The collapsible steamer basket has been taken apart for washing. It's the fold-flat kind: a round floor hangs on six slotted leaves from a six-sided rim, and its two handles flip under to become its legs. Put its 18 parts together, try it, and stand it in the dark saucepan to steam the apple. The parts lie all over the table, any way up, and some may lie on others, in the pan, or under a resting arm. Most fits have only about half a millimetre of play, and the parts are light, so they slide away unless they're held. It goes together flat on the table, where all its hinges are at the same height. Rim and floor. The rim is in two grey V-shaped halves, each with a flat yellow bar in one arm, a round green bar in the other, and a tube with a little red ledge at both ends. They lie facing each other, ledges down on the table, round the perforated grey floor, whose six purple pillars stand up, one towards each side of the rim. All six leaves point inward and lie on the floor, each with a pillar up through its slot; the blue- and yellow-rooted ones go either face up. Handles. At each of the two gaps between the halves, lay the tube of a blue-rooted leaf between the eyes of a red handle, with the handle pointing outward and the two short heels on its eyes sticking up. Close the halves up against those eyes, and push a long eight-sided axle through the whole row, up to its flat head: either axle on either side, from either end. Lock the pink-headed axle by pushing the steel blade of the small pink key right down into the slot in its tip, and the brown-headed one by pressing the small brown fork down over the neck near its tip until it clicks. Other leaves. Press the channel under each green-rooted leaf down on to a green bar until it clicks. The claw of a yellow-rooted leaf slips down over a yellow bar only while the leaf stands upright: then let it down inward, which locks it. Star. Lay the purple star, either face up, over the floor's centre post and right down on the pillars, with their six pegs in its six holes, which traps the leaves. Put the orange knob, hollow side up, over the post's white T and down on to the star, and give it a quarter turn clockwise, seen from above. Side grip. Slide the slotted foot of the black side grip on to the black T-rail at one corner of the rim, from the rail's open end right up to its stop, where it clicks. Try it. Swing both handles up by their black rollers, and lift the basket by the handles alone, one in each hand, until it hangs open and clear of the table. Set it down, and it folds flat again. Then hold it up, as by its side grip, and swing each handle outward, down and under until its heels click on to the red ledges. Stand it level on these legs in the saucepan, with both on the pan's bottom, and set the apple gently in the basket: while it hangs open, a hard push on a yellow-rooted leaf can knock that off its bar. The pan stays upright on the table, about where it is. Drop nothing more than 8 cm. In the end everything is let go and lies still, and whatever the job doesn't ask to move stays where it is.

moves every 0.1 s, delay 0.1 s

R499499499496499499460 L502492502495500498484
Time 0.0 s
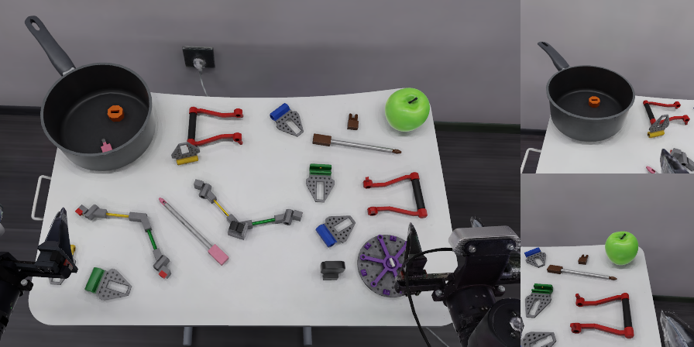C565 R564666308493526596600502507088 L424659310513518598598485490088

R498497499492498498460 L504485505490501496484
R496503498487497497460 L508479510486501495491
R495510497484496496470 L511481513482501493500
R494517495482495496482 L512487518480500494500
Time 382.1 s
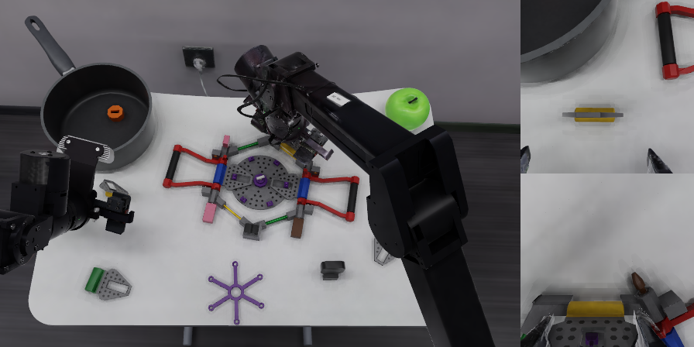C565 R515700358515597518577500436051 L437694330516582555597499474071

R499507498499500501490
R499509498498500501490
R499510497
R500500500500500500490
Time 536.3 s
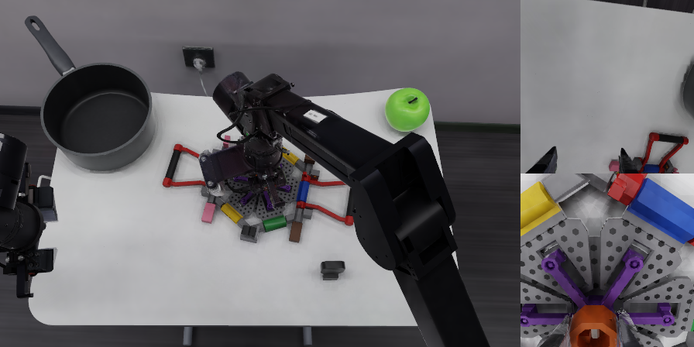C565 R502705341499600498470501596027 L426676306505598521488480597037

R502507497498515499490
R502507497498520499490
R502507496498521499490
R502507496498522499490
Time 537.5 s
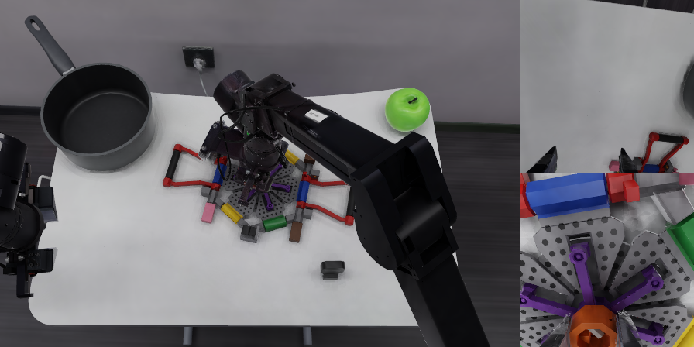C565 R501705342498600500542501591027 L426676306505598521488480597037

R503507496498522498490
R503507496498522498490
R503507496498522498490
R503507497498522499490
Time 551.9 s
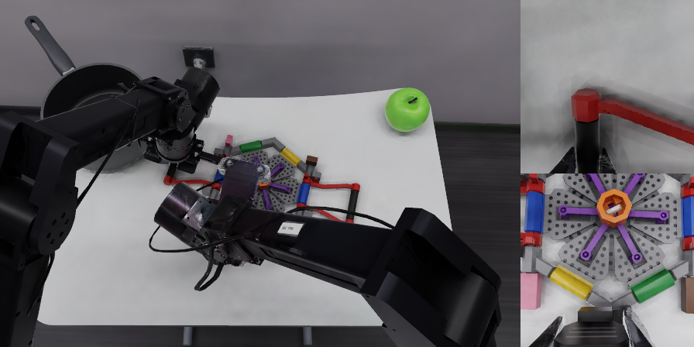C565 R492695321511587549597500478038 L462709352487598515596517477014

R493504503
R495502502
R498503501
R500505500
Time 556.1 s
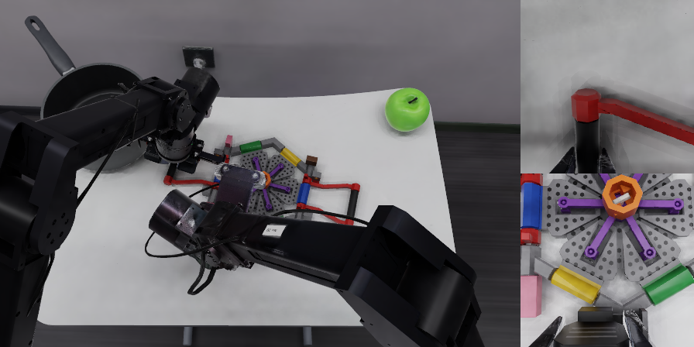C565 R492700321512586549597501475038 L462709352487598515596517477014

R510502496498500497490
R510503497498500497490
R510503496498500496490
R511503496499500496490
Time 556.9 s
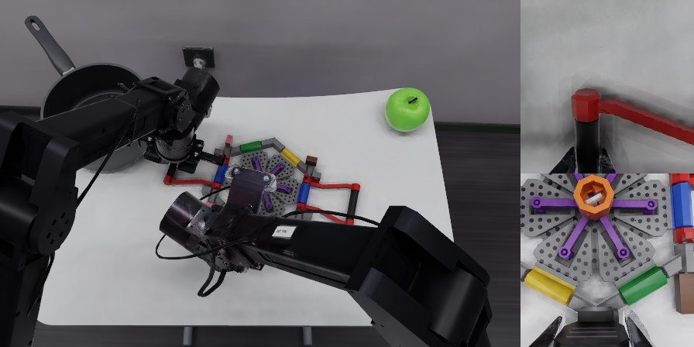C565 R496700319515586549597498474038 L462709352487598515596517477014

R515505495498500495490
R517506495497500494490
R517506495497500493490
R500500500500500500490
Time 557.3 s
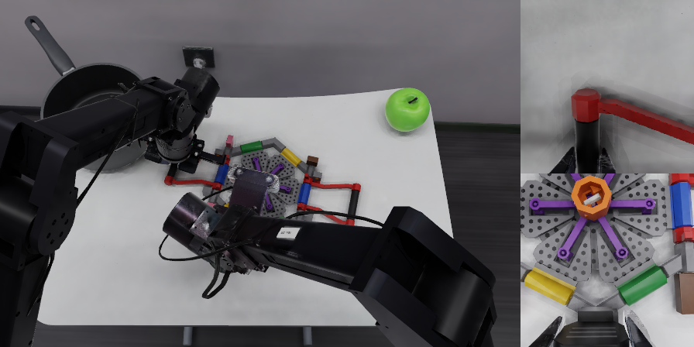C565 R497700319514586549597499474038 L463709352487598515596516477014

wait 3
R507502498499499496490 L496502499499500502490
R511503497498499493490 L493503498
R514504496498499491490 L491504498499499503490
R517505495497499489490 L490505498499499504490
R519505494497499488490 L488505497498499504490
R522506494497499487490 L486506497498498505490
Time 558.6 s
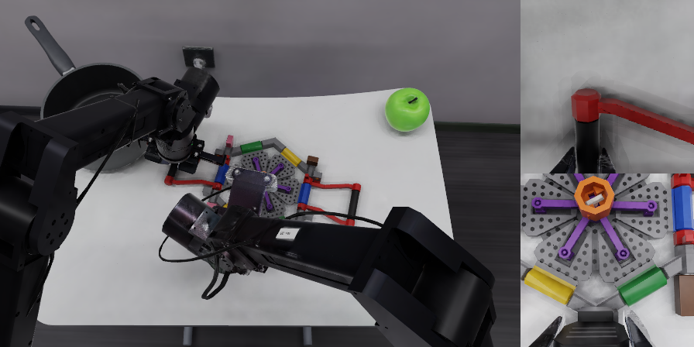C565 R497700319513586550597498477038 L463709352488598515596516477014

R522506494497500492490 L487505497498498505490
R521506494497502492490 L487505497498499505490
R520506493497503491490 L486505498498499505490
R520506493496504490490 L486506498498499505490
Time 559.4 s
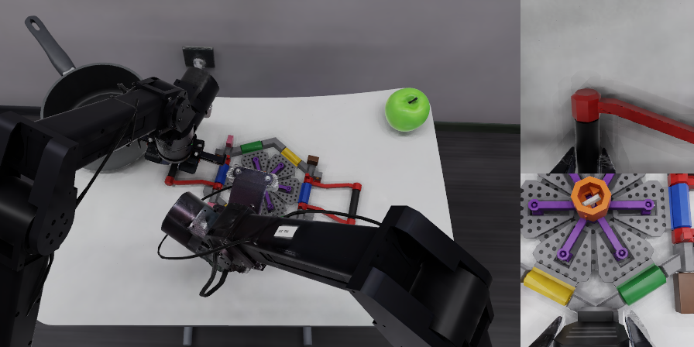C565 R497700319516586549597497474038 L463709352488598515596515477014

R520506494497497489490 L487505498498499505490
R520506494497496490490 L486505498498499505490
R520506493497496491490 L486505498498499505490
R520506493497498492490 L487505498498499505490
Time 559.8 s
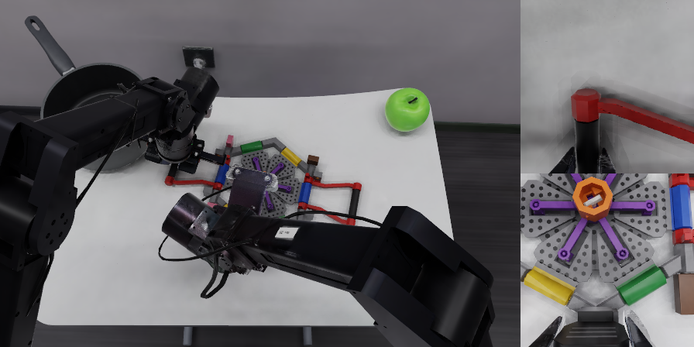C565 R497700319514586550597497477038 L463709352488598514596515477014

R520506494497500493490 L486505497498499505490
R521507494497502493490 L486505498499499505490
R520507493497502492490 L487506498499499506490
R520506493497502491490 L486505498498499506490
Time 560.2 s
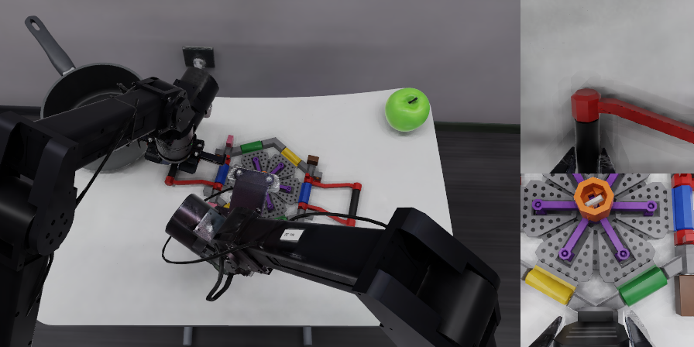C565 R497700319513585550597499477038 L463709352488598515596515477014

R520506493497501491490 L486505498498499506490
R520506493497501491490 L486505498499499505490
R520506494496501491490 L486505498499499505490
R520506494497501491490 L486505498499499505490
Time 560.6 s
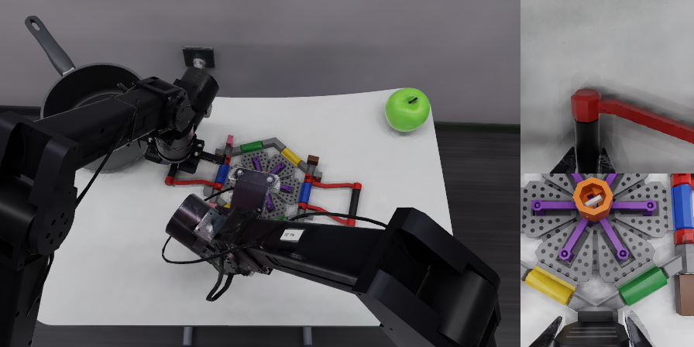C565 R497700319513585550597499476038 L463709352488598515596515477014

R520507493497500490490 L486505498498499506490
R520506493497500490490 L486505498498499506490
R516505495497500492490 L489505497498499505490
R512504496498500494490 L491505497499500504490
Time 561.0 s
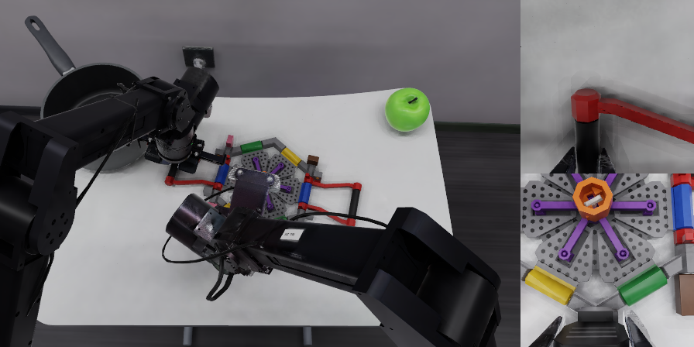C565 R497700319513586550597499476038 L463709352488598514596515477014

R510504496498500495490 L492505497499500503490
R507503497498500496490 L494505497
R505503498499500497490 L495505497498500502490
R502502499 L497505497498500501490
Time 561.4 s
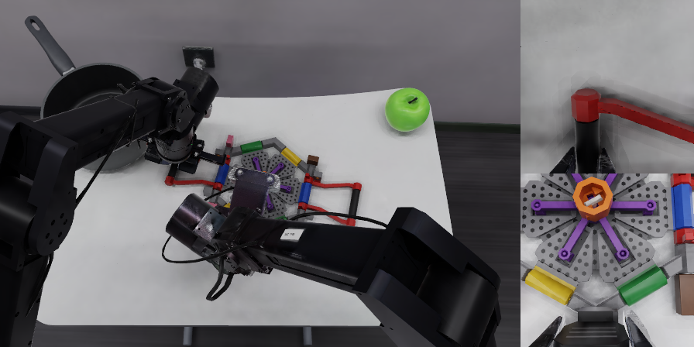C565 R497700319513586550597499476038 L463709352488598515596515477014

R500502500500500499490 L498505496
R501502499 L498504496
R501502500 L498504497
R502502499 L498505497
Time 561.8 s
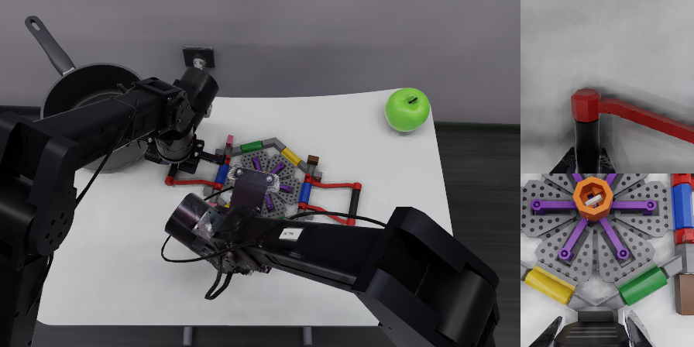C565 R497700319513586550597499476038 L463709352488598515596515477014

R502502499 L498505496
R502502500 L498505496
R502502500 L498505497
R501502499 L498504497
R501502499 L498504496
R502502499 L498505496
R502502500 L498505497
R501502500 L498504497
R501502499 L498505496
R502502500 L498505496
R501502500 L498504497
R501502500 L498504497
R501502500 L498505496
R501502500 L498505496
R501502499 L498505497
R501502499 L498504497
R501502500 L498504496
R502502500 L498505496
R502502500 L498505497
R501502500 L498505497
R501502499 L498504497
R502502499 L498504497
R501501500 L498504496
R501501499 L498505496
R501501499500500499514 L498505497
R502501500500500499513 L498504497
R502501500500500499511 L498504497
R498499503 L498505496
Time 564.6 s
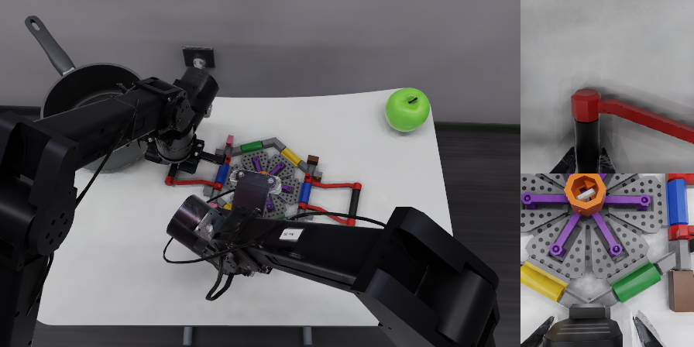C565 R499701318515586548597497477049 L463709352488598514596515477014

R498498504 L498505496
R498498504 L498504497
R497498503 L498504497
R497498503 L498505497
R498498504 L498505496
R498498504 L498504496
R498498504 L498505497
R497498503 L498505497
R497498503 L498504497
R498498504 L498505496
R498498504 L498505497
R498498503 L498504497
R497498503 L498504497
R498498504 L498505496
R498498504 L498505496
R498498504 L498505497
R497498503 L498504497
R497498503 L498504496
R498498504 L498504497
R498498504 L498505497
R498498504 L498505496
R498498504 L498504497
R497498503 L498504497
R497498503 L498505496
R498498504 L498505496
R498498504 L498505497
R497498504 L498505497
R497498503 L498505496
R495481495 L498504497
R492464487 L498504497
R503460496499500500500 L498505496
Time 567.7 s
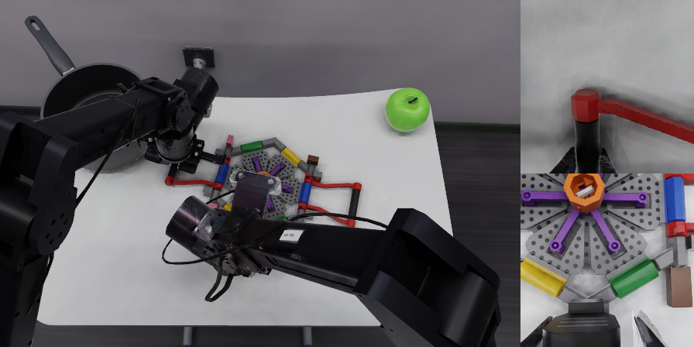C565 R498696315515587547597496477049 L463709352488598514596515477014

R516467511498501500500 L498505497
R529481520495502500485 L498504497
R531489520494501500485 L498504496
R531493519494500501490 L498505497
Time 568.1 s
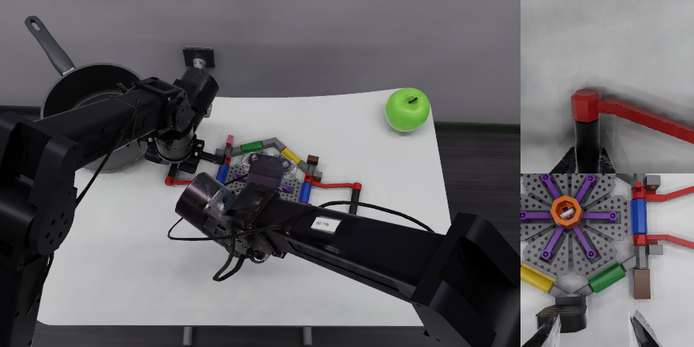C565 R507688319516590540597494475037 L463709352488598514596515477014

R521495514496499501500 L498505497
R521497513497498502500 L498504496
R526499513496498502500 L498504497
R531499516495499503500 L497505497
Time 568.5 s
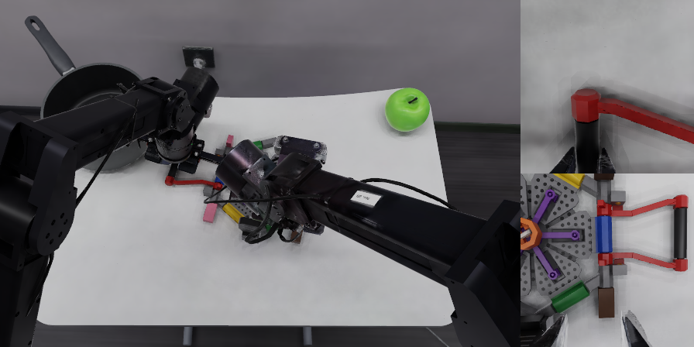C565 R518688323516594531597492476035 L463709352488598514596515477014

R522498515498499503500 L498504497
R520501511499498504500 L498504497
R525503511498498504500 L498504496
R529504513498499504500 L498505496
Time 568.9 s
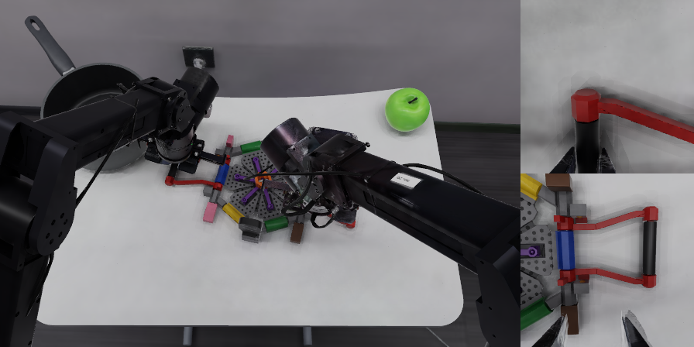C565 R529690326513596524597493476035 L463709352488598514596515477014

R522502513499499504500 L498505497
R515505509501498504500 L498505497
R511507507502498504500 L498504497
R510507507502498503500 L498504497
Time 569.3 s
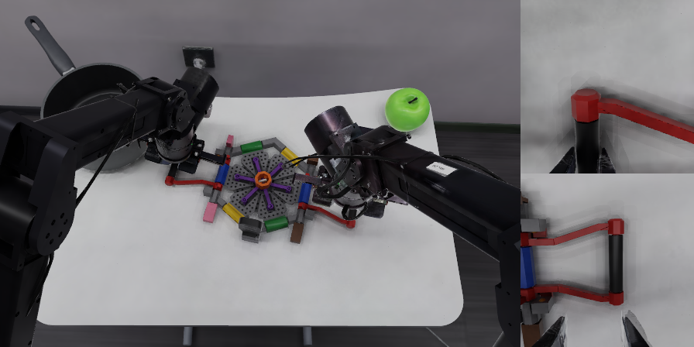C565 R537694327509598520597496477035 L463709352488598514596515477014

R508505510502499502500 L498505497
R506503509503499502500 L498505496
R504503508503499502500 L498504496
R504503507 L498504497
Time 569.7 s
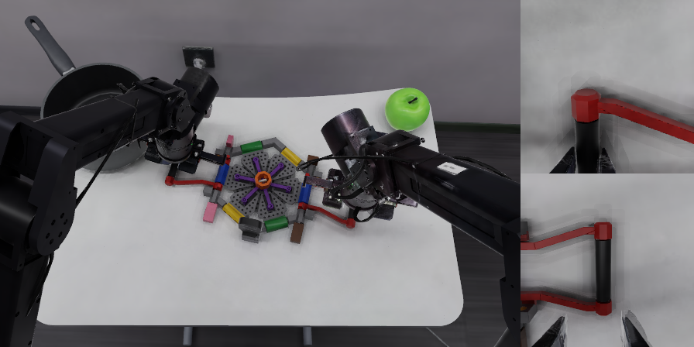C565 R541696327507598519597497477035 L463709352488598514596515477014

R504502509502500502500 L498505497
R504502508 L498505496
R505503507 L498504497
R502501507 L498504497
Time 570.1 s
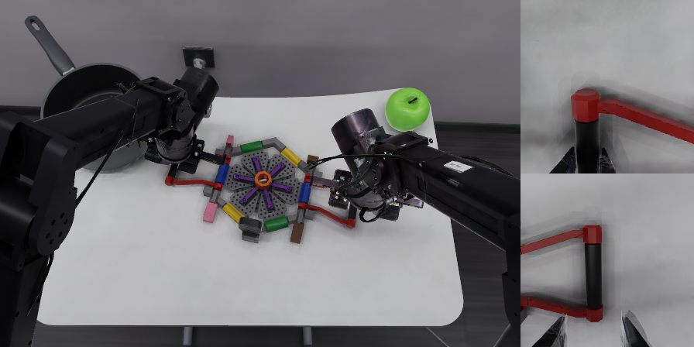C565 R543698328506598518597499477035 L463709352488598514596515477014

R500500507 L498505497
R498499507503499501500 L498505496
R498499507 L498504497
R499498507 L498505497
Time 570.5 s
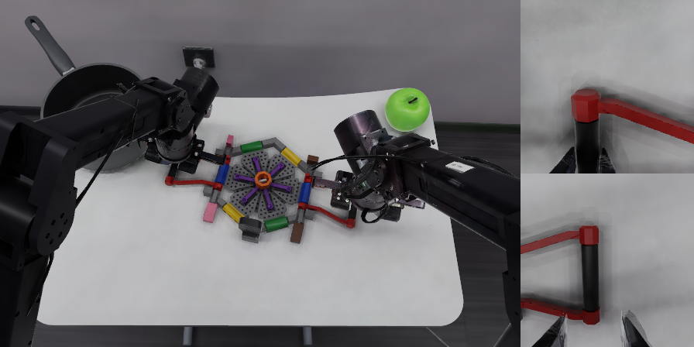C565 R543698327505598518597499478035 L463709352488598514596515477014

R499498507 L498505497
R499498507 L498504496
R499498507 L498504496
R499498507 L498505497
R499498507 L498505497
R499498506 L498504497
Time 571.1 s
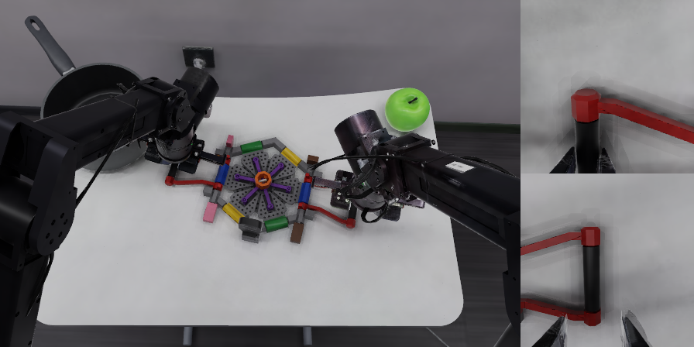C565 R543698328505598519598500478035 L463709352488598514596515477014

R500499504 L498504496
R500499503 L498504496
R500499502 L498505497
R500499502 L498505497
R500499502 L498504496
R501499502 L498504497
R500499502 L498505497
R500499502 L498504497
L498504496
L498505496
R500499502 L498505497
L498504497
L498504497
L498505497
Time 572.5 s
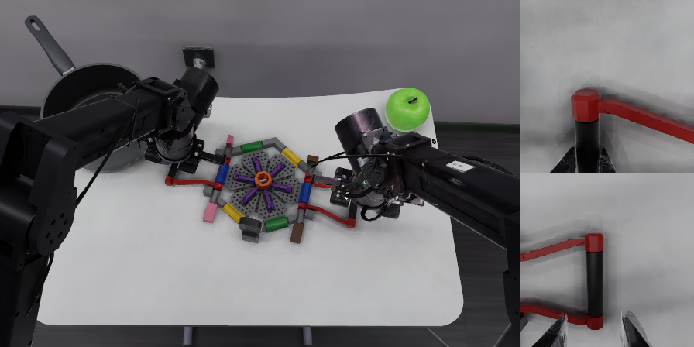C565 R543698329504598520598500478035 L463709352488598514596515477014

R500510503 L498504497
R500518505 L498504497
R500519505 L498505496
R501514503 L498505496
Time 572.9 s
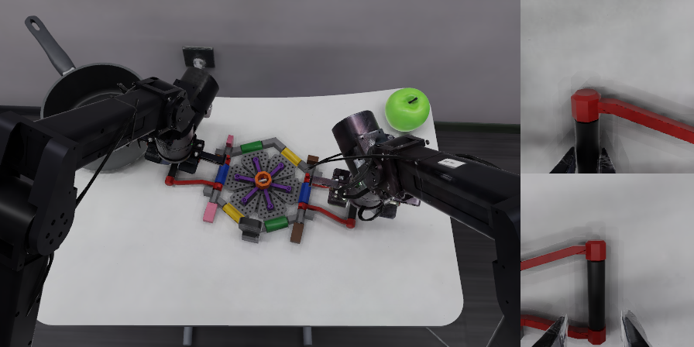C565 R543703331505598520597500478035 L463709352488598514596515477014

R501511502 L498504497
R501511501 L498504497
R501510501 L498505496
R501509501 L498504496
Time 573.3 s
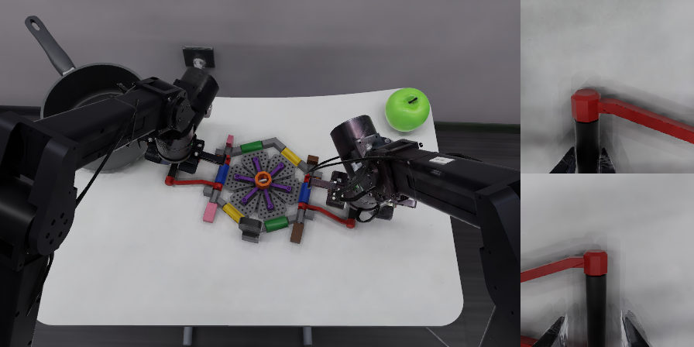C565 R543706332505598520597500478035 L463709352488598514596515477014

R501506500 L498504497
R501506500 L498505497
R501507500 L498504496
R501507500 L498504496
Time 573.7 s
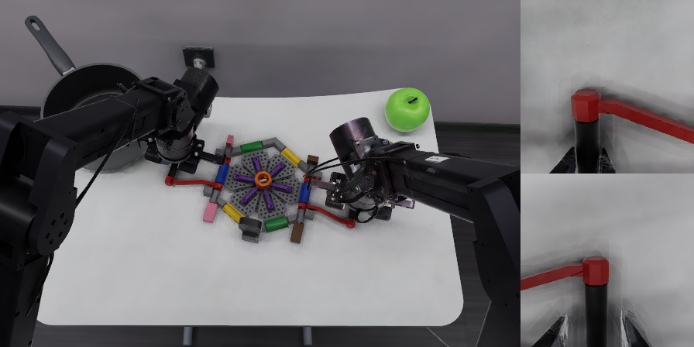C565 R543709332505598521597500478035 L463709352488598514596515477014

R501504499 L498505497
R501502499 L498505497
R501501499 L498504497
R501501498 L498504497
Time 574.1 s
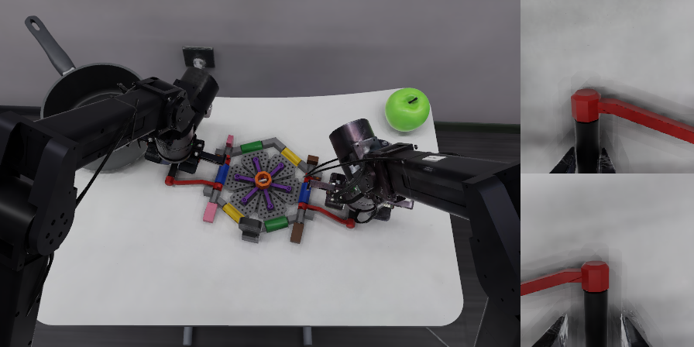C565 R543710332505598521597500478035 L463709352488598514596515477014

R501501498500501500466 L498505497
R501501498500500500466 L498504497
R501501499500500500480 L498504497
R500501499500500500488 L498505496
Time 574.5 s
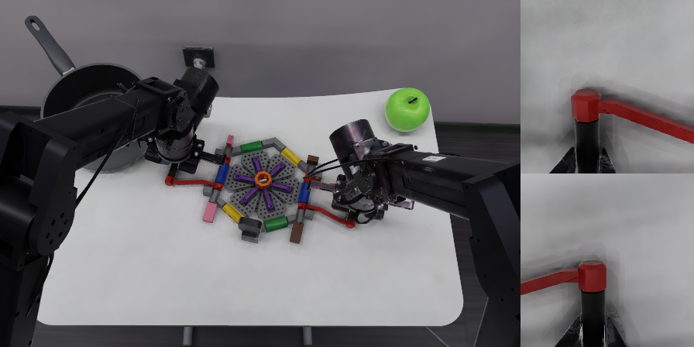C565 R543710332505598521597500478013 L463709352488598514596515477014

R501500499500500500488 L498505496
R501500499500500500488 L498504497
L498504497
L498505497
L498504497
L498504497
L498505496
L498504497
L498504497
L498505496
R501497500 L499499498499500499490
R501493501501500501490 L500493500
R499486501501500503490 L500486499499500497490
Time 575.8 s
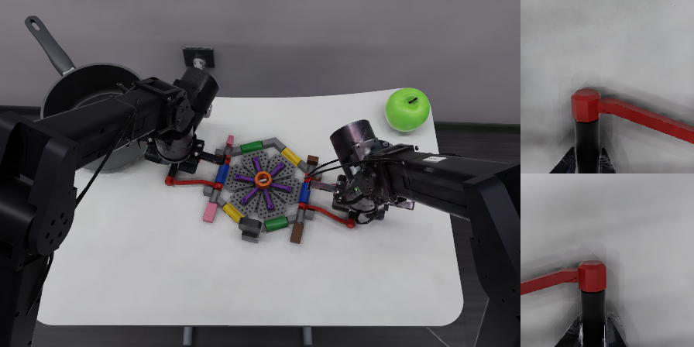C565 R543709332504598521597500478013 L463709352489598514596514477014

R498481501501500504490 L501480498499500496490
R494477502502500506490 L505473498499501495490
R491474503502500507490 L507470497498501494490
R486472505502500508490 L512468496498500493490
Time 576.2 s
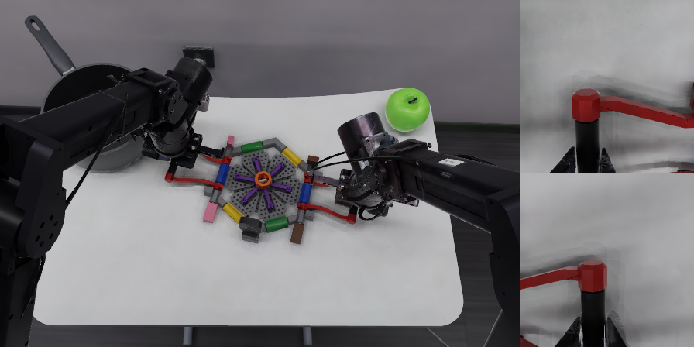C565 R542701332498597523597507478013 L464703352496599512597507477014

R482472506502500509490 L516468494498500492490
R477474506502500509490 L521471493498500491490
R473476507503500509490 L525473492497500491490
R471480508503500509490 L527478491497500491490
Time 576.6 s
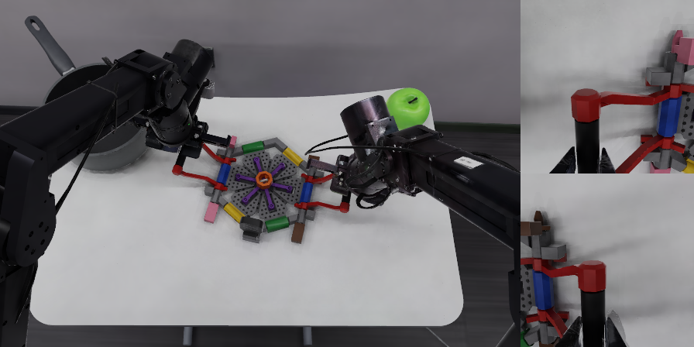C565 R536693334490596525596516478013 L470693350505599510597497477014

R470483509503500510490 L529481490498500491490
R472485509503500509490 L527485490498500492490
R474487508502499508490 L527486491497501493490
R481484506502500505490 L519483493498501495490
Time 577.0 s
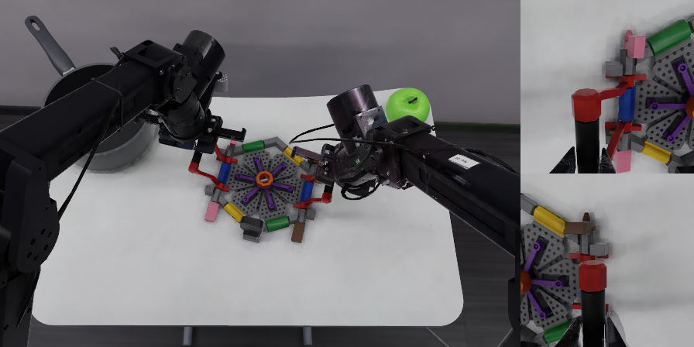C565 R527688336482595527595524478013 L479688348514599509597489476014

R488481504501500503490 L509481495
R493474503 L502474498
R495468502 L500468499
R496466502 L500466498
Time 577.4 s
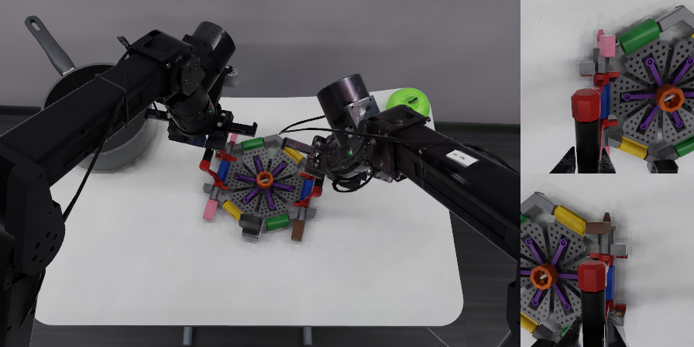C565 R525681337481594527594525478013 L482681348515599507596487477014

R497468501 L499467497
R496468500 L499465496
R496466500 L499464496
R496476501 L499476497
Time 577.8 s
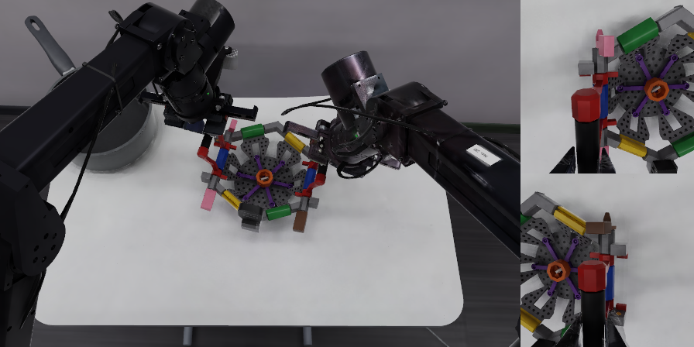C565 R525670337481595527594525478013 L482670348515599508596487476014

R497487501 L499489497
R497494500 L500497497
R496494502 L500496498
R496494503 L501495499
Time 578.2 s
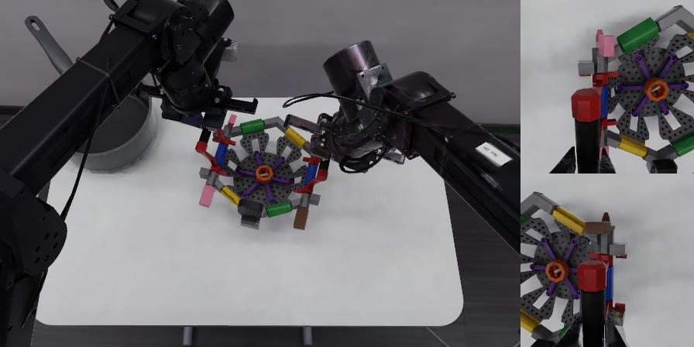C565 R525668336481595526594525478013 L481668348515599507596487476014

R496494503 L500495499
R496494503 L500495499
R495494502 L500495499
R495494502 L500495499
R496494503 L500495499
R497494503 L500495499
R497494503 L500496499
R497495502 L500497500
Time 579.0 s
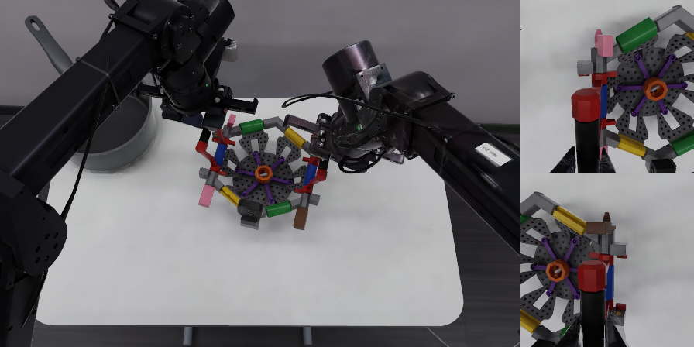C565 R525668336481595526594525478013 L481668347515599507596487477014

R496495502 L500497500
R496495502 L500498500
R497495502 L500498500
R497494503 L500498500
R497495503
R497495502 L500498500
R497495502
R497495502
R496495502
R497495502
R497496502
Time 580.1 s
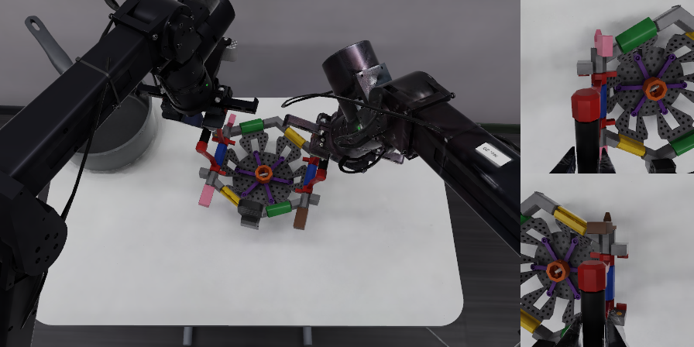C565 R525668336481595526594525478013 L482667347515599507596487477014

R497496502
R497496502
R497496502
R497496502
R498496502
R499497502
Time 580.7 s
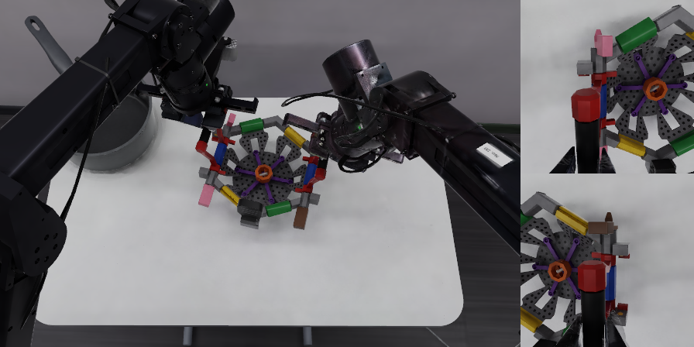C565 R524667337480594527594526478013 L481667347515599508596487477014

R499499502
hold
hold
R500511501 L500511501
R500522501 L500523501
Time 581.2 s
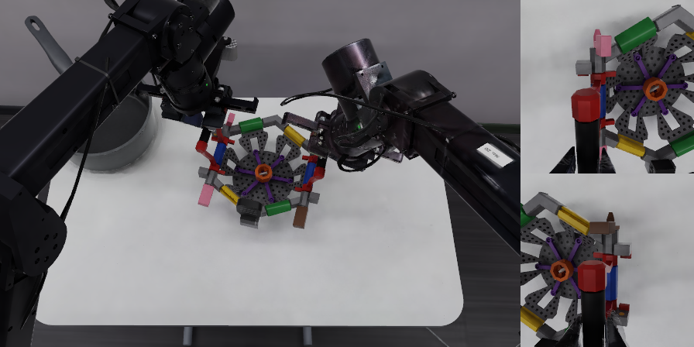C565 R524668337479594528594527479013 L481668347515599508597487477014

R500529501 L501528502
R500529502 L501527503
R501529503 L501526503
R501530502 L501527503
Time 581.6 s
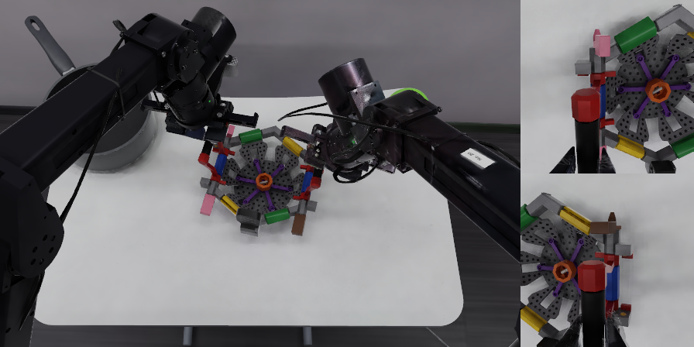C565 R524678337479594527594527479013 L481679347514599507597488478014

R503528501 L499524503
R505524501 L497521503
R510518500500500498490 L492516504500500501490
R514514498499500497490 L488512505501500502490
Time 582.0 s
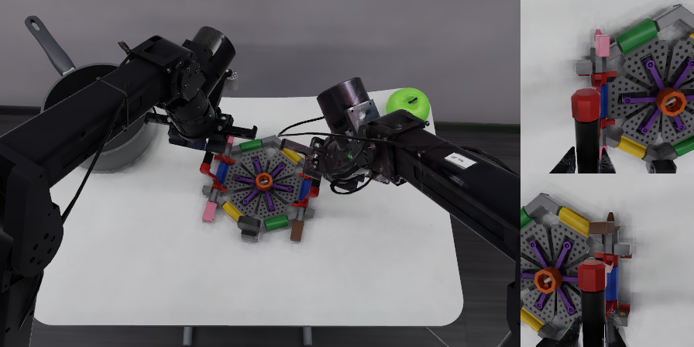C565 R525686337479594528594527478013 L481686347514599508597488477014

R521513496499500495490 L481513507501500504490
R526514493498500493490 L476513508502500507490
R529518493498500491490 L474517509502501508490
R530522492497500489490 L474521509502501509490
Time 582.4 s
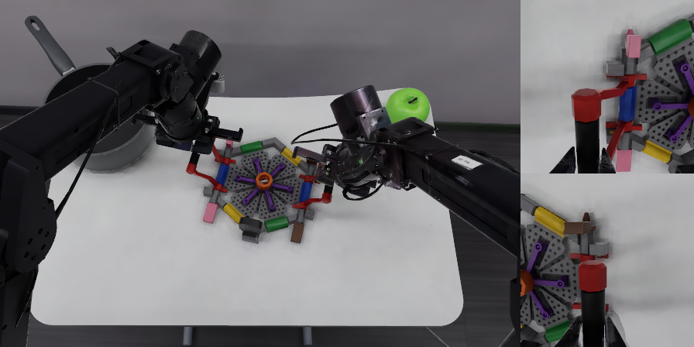C565 R532690335484595526595522478013 L473690349509599509597494478014

R527526493497500489490 L476525508503500509490
R524529493497500489490 L478529507503500510490
R517521495498500492490 L485522505501500507490
R512519496498500493490 L490520505501500506490
